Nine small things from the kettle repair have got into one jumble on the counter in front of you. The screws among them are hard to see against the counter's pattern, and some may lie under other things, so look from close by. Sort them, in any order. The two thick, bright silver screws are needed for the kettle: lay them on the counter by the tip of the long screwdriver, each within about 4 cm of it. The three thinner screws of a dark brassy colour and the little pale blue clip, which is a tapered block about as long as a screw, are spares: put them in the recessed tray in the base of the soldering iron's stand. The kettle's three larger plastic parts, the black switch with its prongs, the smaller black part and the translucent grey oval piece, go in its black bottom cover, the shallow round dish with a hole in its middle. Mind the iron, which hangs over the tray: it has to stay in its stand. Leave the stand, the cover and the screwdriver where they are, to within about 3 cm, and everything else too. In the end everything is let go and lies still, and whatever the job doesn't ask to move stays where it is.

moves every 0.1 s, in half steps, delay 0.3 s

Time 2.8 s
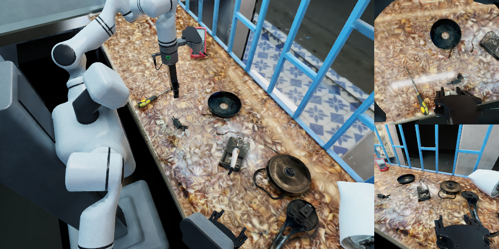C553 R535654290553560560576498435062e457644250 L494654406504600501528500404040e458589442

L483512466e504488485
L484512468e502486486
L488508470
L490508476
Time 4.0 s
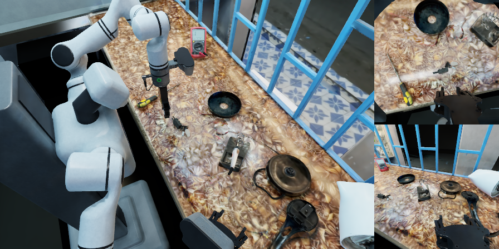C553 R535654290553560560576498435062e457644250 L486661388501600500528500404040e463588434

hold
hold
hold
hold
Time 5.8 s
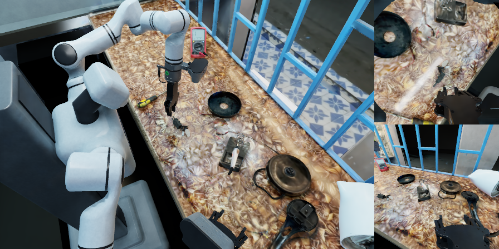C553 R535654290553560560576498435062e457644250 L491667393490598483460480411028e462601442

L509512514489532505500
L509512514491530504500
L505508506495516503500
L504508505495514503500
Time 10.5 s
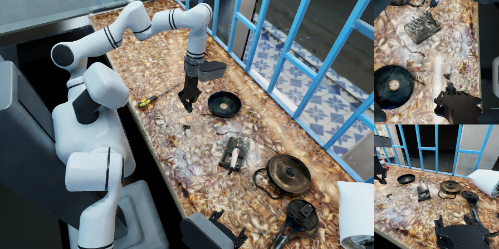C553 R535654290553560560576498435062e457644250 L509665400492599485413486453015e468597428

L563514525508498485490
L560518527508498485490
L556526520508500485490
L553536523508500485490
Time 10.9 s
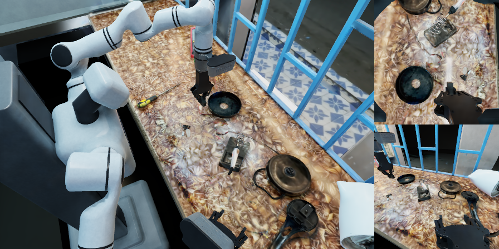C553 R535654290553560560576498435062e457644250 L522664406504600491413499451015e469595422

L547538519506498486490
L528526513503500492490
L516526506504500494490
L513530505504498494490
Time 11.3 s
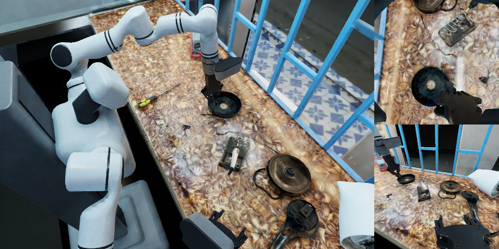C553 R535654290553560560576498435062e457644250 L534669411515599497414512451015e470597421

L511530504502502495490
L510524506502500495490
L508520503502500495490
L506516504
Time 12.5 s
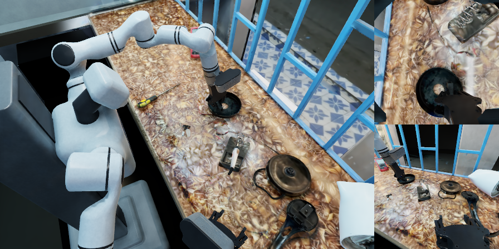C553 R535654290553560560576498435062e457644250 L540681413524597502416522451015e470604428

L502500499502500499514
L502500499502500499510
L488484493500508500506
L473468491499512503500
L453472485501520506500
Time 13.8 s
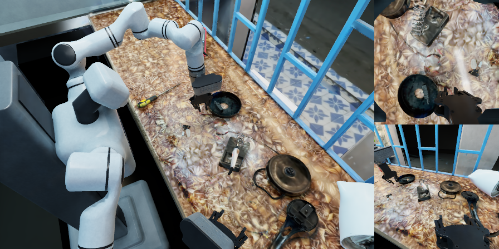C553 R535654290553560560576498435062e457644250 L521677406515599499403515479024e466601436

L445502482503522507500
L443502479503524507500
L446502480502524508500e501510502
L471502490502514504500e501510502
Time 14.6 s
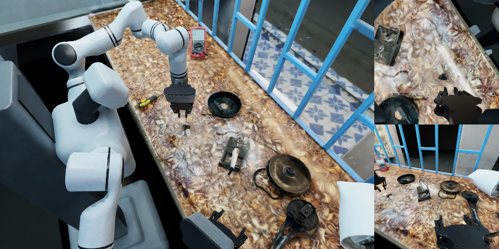C553 R535654290553560560576498435062e457644250 L501678398505600499401505511024e464601439

L483500493501508502500
L483500493501506502500
L484500494501506502500
L484500494501506502500
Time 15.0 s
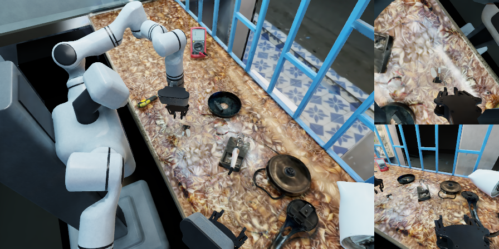C553 R535654290553560560576498435062e457644250 L497678396503600500402503518024e464601438

L484500494501506502500
L490500498
hold
hold
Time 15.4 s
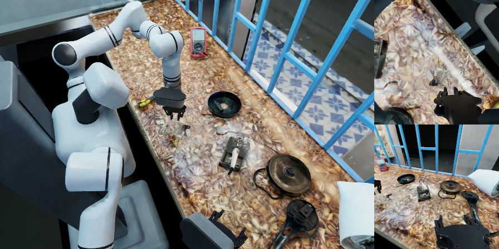C553 R535654290553560560576498435062e457644250 L494678395501600500402501522024e464601438

hold
L497514493501494502492
L496526487501490502492
L495528485500492500494
L496524487500494500500
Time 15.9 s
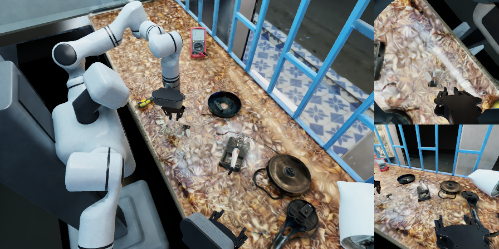C553 R535654290553560560576498435062e457644250 L493679395501600500402501522023e465602438

L496520491500494500500
L497514493
L499512498
L502514499
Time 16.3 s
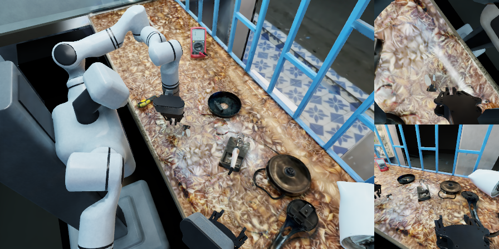C553 R535654290553560560576498435062e457644250 L492684392500600501401500516016e466604437

L500516500
L500516500
L500510500
L500504500
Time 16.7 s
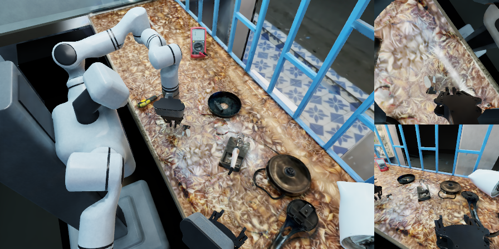C553 R535654290553560560576498435062e457644250 L492686392501600501401501515016e466606437

hold
hold
L500504500500498500495
L500506500500498500495
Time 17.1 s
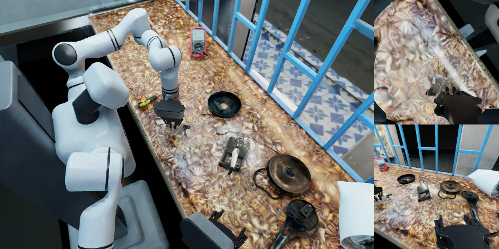C553 R535654290553560560576498435062e457644250 L492687391500600501401500515016e466607437

L500504500500500500494
L500502500500500500495
L500502500500500500495
L500502500500500500495
L500502500500500500495
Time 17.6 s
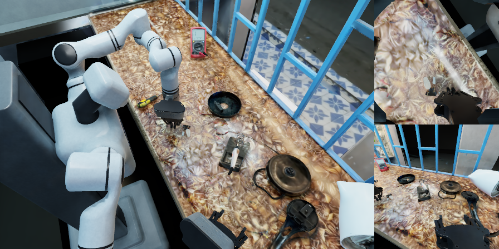C553 R535654290553560560576498435062e457644250 L492688392501600500401500514008e466607437

L500480504500500500495
L502458508500498500506
L508456534
L511466559500494500500
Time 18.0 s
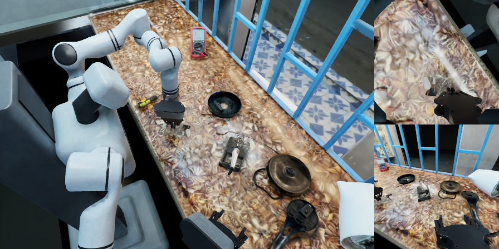C553 R535654290553560560576498435062e457644250 L492688392500600500401500514006e466606437

L512474565500490500500
L512482565500492500500
L512488570500492500500
L511492568500490500500
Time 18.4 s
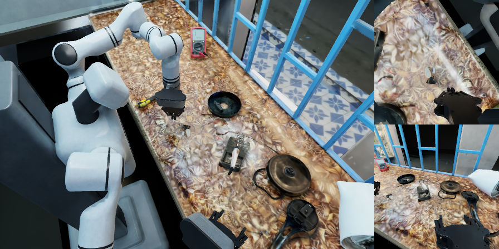C553 R535654290553560560576498435062e457644250 L493681399500600500401500513007e463603441

L512494570500492500500
L511498573500492500500
L512498570500490500500
L512500570500492500500
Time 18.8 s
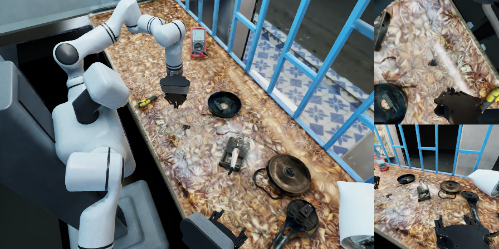C553 R535654290553560560576498435062e457644250 L495679412500600500400500509007e458602448

L511502573500492500500
L509504569500490500500
L511508568500490500500
L512510565500492500500
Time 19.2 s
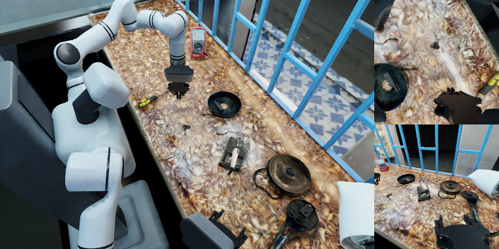C553 R535654290553560560576498435062e457644250 L497679426500600500400500506007e454603453

L508510558500492500500
L506506539e493514508
L505512529e496516506
L502518521500496500500
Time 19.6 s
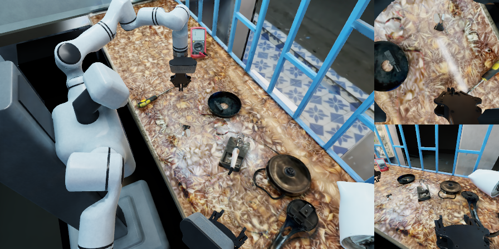C553 R535654290553560560576498435062e457644250 L499681439500600500400500501007e451604455

L502518519
L502514517
L502512513
L502510513
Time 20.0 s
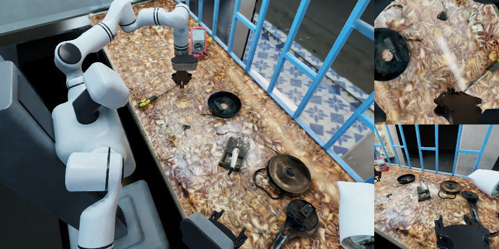C553 R535654290553560560576498435062e457644250 L500683445500600501400500499007e450606456

L503508512
L502508513500496500500
L503508510
L501506506
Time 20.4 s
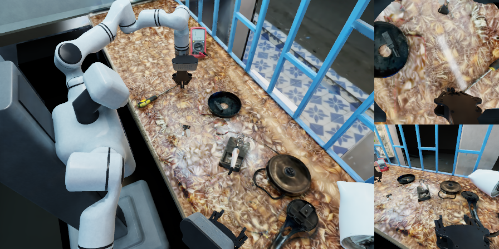C553 R535654290553560560576498435062e457644250 L501686448500600501400500499007e450607457

hold
hold
hold
L500498500500500500514
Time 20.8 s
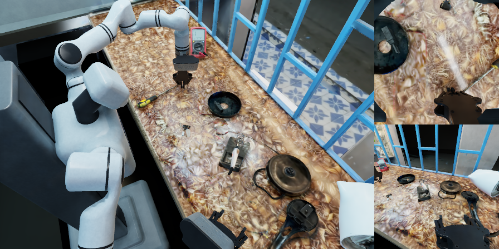C553 R535654290553560560576498435062e457644250 L501687450500600501400500497007e450608457

L500498500500500500509
L498480487
L498464477500496500500
L499468452499496498500
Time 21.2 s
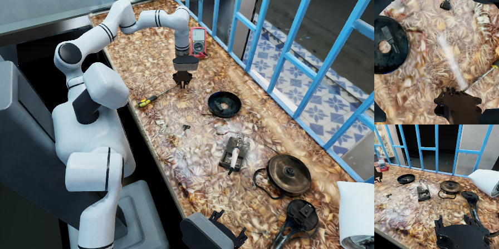C553 R535654290553560560576498435062e457644250 L501687450500600501400500497013e450608457

L497480435499494498500
L495486425500496500500
L497490448
L497492448500500500500
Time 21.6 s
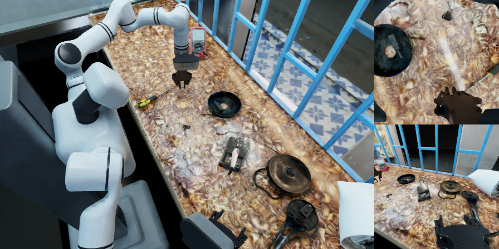C553 R535654290553560560576498435062e457644250 L501682443501600501400501492016e450606456

L495492436500494500500
L496492422498496501500
L496494446
L496494446500500500500
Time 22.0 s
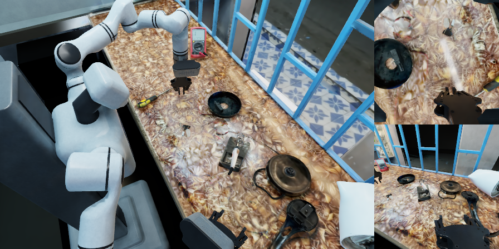C553 R535654290553560560576498435062e457644250 L500681432501600501401501488016e453605453

L495494436500494500500
L494494427500496500500
L496496446
L496498455500500500500
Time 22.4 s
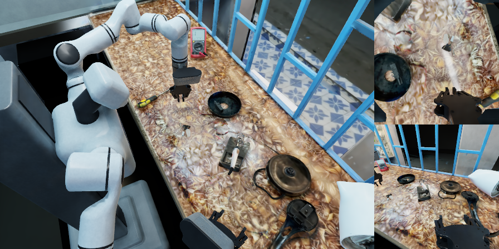C553 R535654290553560560576498435062e457644250 L499679419500600501401500483016e457604449

L495498462e515508480
L494498465500500500500
L495498471
L498498477500500500500
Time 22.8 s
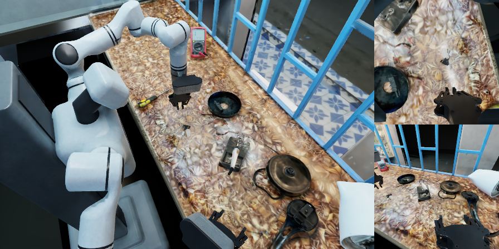C553 R535654290553560560576498435062e457644250 L499679409501600501402501480016e461604444

L499498480
L498498483500498500500
L498498483
L498498483
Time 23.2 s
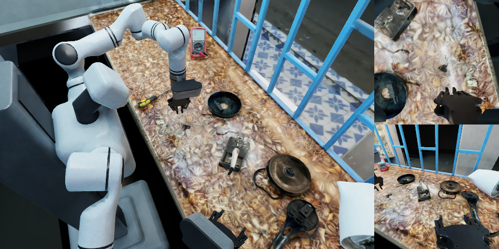C553 R535654290553560560576498435062e457644250 L498679404501600501402501479016e463605441

L497498484
L497498490
L497500495
hold
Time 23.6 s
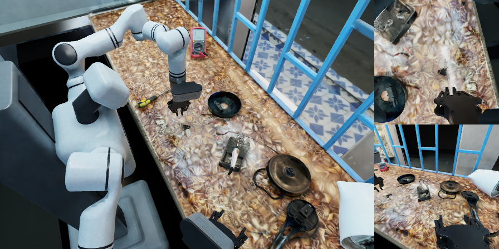C553 R535654290553560560576498435062e457644250 L498678400501600501402501478016e465604439

hold
hold
hold
L502514490
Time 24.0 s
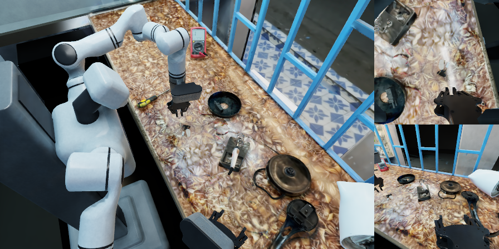C553 R535654290553560560576498435062e457644250 L498678400501600501402501478016e465604438

L504524485
L503526483
L503522488
L502518490
L501514493
L501514497
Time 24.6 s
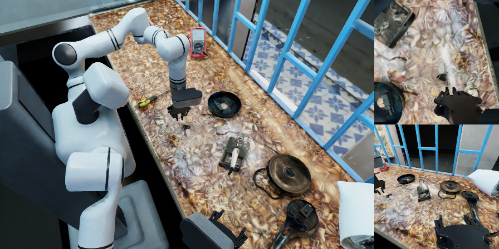C553 R535654290553560560576498435062e457644250 L498682397501600501402501479016e466606437

L502514499
L501516502
L500516500
L501508502
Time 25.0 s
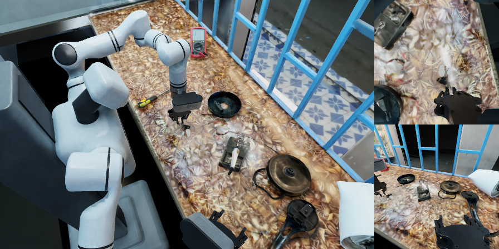C553 R535654290553560560576498435062e457644250 L499685396501600501402501479016e467608436

L500502500
hold
hold
L501502502500498500495
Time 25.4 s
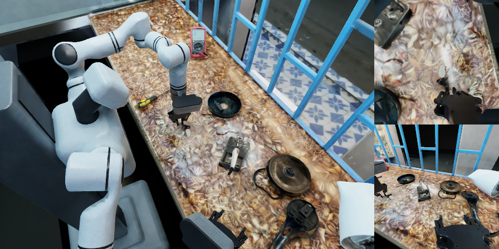C553 R535654290553560560576498435062e457644250 L498688395501600501402501479016e467609436

L501506502500498500495
L501504502500500500494
L500502500500500500495
L500502500500500500495
L500502500500500500495
L500500500500500500495
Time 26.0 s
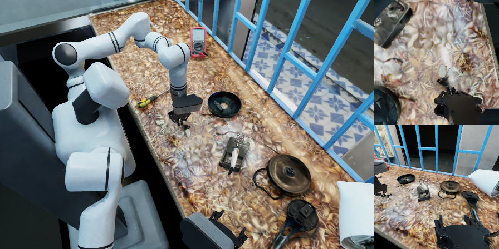C553 R535654290553560560576498435062e457644250 L499688396501600501402501478009e467610437

L501482511500500500495
L502462521500502500506
L505460547
L505470564500502500500
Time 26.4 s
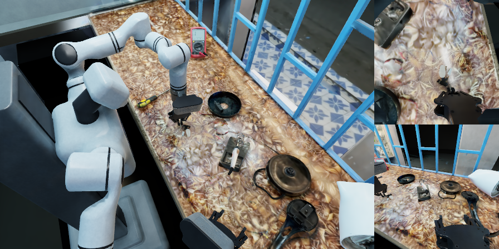C553 R535654290553560560576498435062e457644250 L498688396500600501402501478008e466609437

L503476574500502500500
L502484550
L503486552500500500500
L503484561
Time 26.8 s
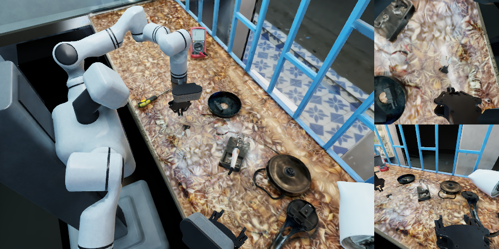C553 R535654290553560560576498435062e457644250 L499681405501600501402501482008e463606442

L503482574500500500500
L502488550
L502490550500500500500
L503490561
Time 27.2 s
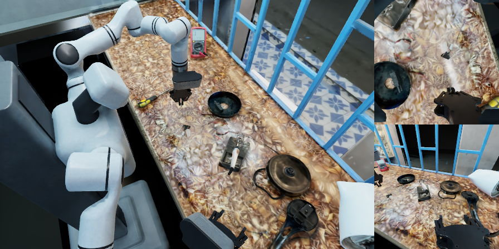C553 R535654290553560560576498435062e457644250 L500678417501600501401501485008e459605447

L503488576500500500500
L501492553
L500494551500500500500
L503496561
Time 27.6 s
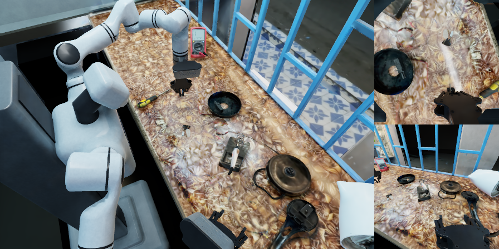C553 R535654290553560560576498435062e457644250 L500677428501600500401501488008e455604452

L503496576500500500500
L500498551
L500504551500498500500
L503512561500504500500
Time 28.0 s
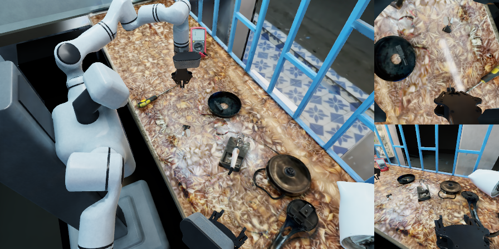C553 R535654290553560560576498435062e457644250 L501676440501600500400501491008e452603454

L502514568
L501510548500500500500
L501518530
L501524520
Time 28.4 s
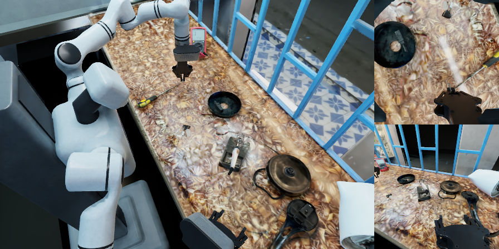C553 R535654290553560560576498435062e457644250 L501677452500600500400500493008e450604456

L500526513
L501522511500502500500
L500518509
L500514509
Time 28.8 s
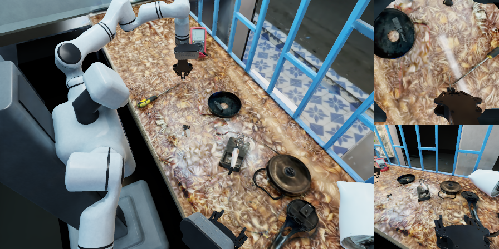C553 R535654290553560560576498435062e457644250 L501681458501600501400501494008e450605456

L500514509
L499514507
L499514507
L501510506
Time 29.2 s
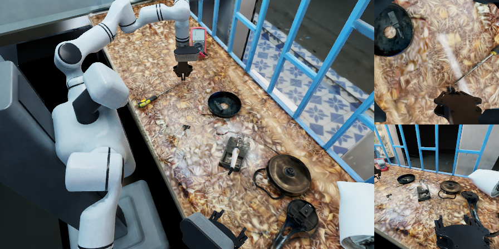C553 R535654290553560560576498435062e457644250 L502684460501600501400501495008e450607457

L499504503
hold
hold
hold
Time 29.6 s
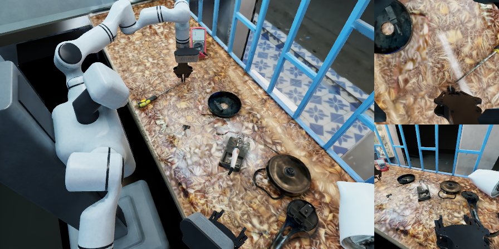C553 R535654290553560560576498435062e457644250 L502687461501600501400501495008e450608457

hold
L500498500500502500514
L500498500500502500511
L501480493500500500506
L501460484
L506464457
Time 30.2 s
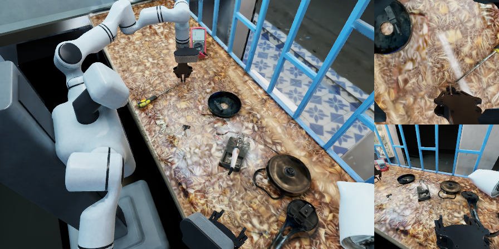C553 R535654290553560560576498435062e457644250 L501687461500600501400501495015e450608457

L507476437
L509482427500506500500
L509488427500508500500
L507492423500506500500
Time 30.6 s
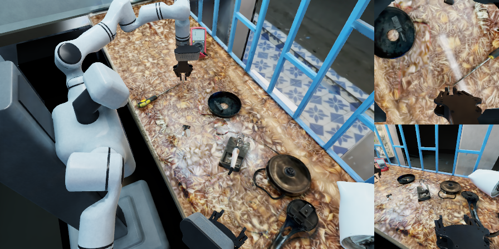C553 R535654290553560560576498435062e457644250 L502681456500600501400501493018e450606456

L505494424
L505496424498506501500
L505498424498508501500
L505498424500506500500
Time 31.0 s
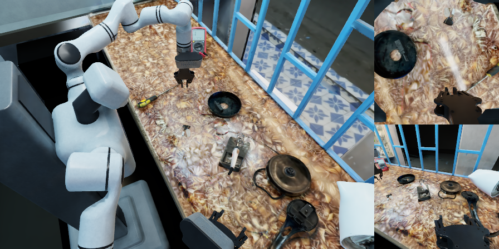C553 R535654290553560560576498435062e457644250 L503679441501600501400501495018e454605453

L507498423
L507498423500506500500
L505498424500506500500
L504500425
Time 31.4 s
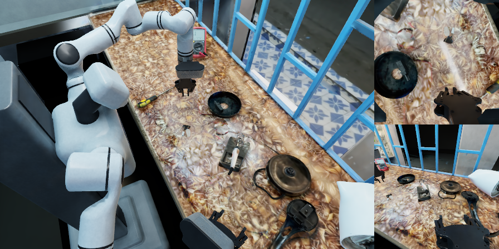C553 R535654290553560560576498435062e457644250 L505678427501600501400501496018e458604448

L505502427e529510455
L504502431501506502500e527510456
L502502453
L502502463
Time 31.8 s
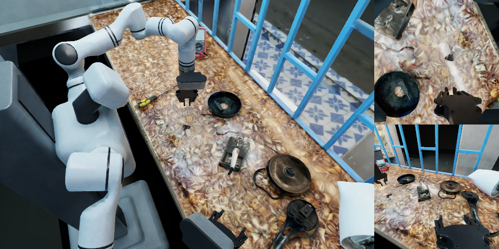C553 R535654290553560560576498435062e457644250 L506678412501600501400501497018e464604441

L501502466
L501502466
L502500472
L503500479500502500500
